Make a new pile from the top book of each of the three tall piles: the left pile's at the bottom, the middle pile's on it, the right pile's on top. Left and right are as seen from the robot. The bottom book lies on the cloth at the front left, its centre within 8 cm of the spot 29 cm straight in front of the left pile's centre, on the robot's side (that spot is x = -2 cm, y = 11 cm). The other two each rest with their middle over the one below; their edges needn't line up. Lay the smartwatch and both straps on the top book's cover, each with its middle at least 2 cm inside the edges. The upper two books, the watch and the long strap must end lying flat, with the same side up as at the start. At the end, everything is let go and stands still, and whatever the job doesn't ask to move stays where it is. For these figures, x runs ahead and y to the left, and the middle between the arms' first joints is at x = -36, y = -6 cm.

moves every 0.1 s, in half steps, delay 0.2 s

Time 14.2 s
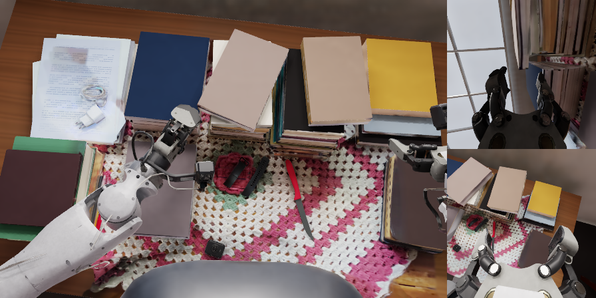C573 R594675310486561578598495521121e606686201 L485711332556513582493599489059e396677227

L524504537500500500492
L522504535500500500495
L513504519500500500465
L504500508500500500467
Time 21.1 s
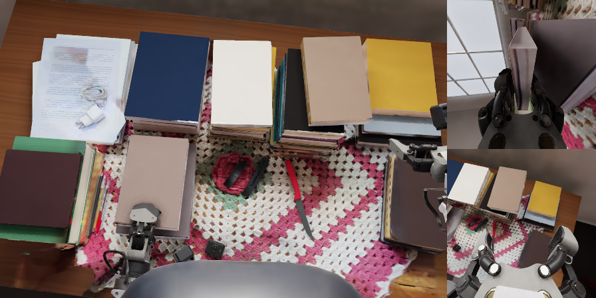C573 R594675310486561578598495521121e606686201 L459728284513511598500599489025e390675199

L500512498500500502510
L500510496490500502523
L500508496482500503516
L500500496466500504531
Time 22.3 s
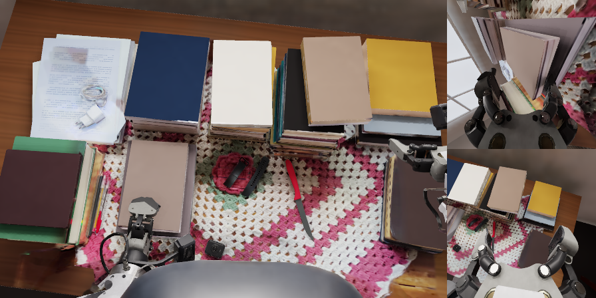C573 R594675310486561578598495521121e606686201 L459729278511554583496584446094e383667205

L497514478494500502500
L498510490
L498510490
L498510490
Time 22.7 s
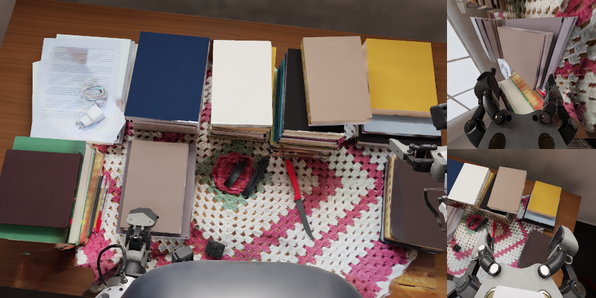C573 R594675310486561578598495521121e606686201 L459729273511555583495584446094e381666204

L498512490
L498508492
L498506496
L500504498
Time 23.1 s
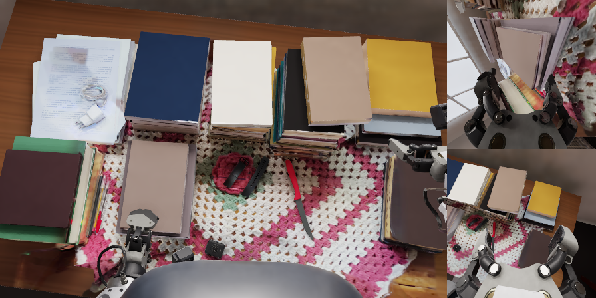C573 R594675310486561578598495521121e606686201 L458730273511555583495583445094e382666203

hold
hold
hold
hold
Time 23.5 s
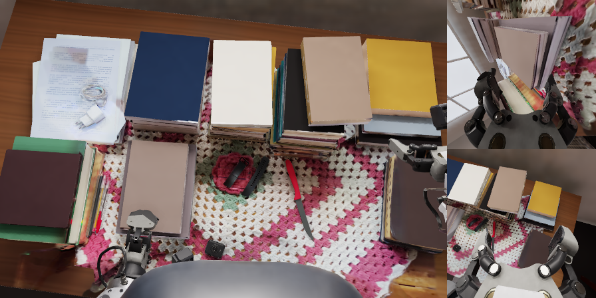C573 R594675310486561578598495521121e606686201 L458731272511556582495583444094e380663204

R498514506499502516491 L480472499508510498500
R496526510498506534491 L460446498514520495500
R495544518495510556479e483512483 L428420505522530497500
R493556522495512570484e477516481 L413404516526536495500
R501570522491514572475 L407398526522536499500
R497568524492514578483 L411398532516534499500
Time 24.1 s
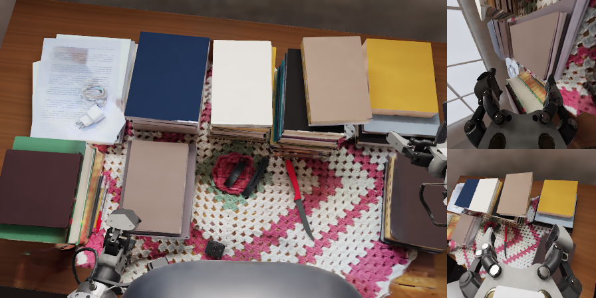C573 R592681313471555579595525518103e602689201 L449718273527544585492589456094e372641207

R493566526492514580475 L408402536510532502500
R493564528494514578483e445526515 L394412539506528506500
R493562528494514578484e447522518 L389430535506524508500
R495564526491514576492 L389448529506522508500
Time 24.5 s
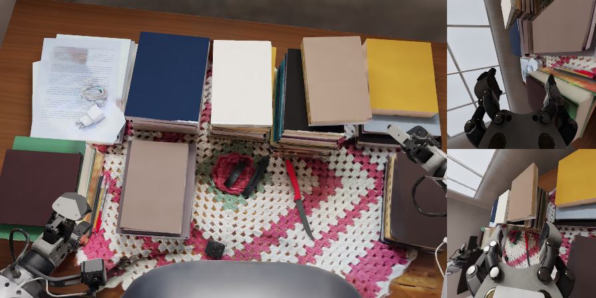C573 R590694318452537579569572507074e591695201 L431699280549535580487593467094e374601215

R495556524493512570500 L411464522504516504500e509478472
R493548524495510562500 L431472521504510504500e492500456
R495536520496508546500 L467478516506504500500
R495528514498506534500 L488490509
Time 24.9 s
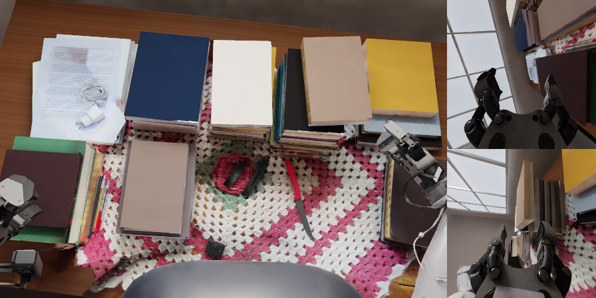C573 R588705323446514583524597499062e582698205 L412689285559535573480594471094e380587215

R498512508499504518500
R498504502500500506500 Le493508484
Le493508484
hold
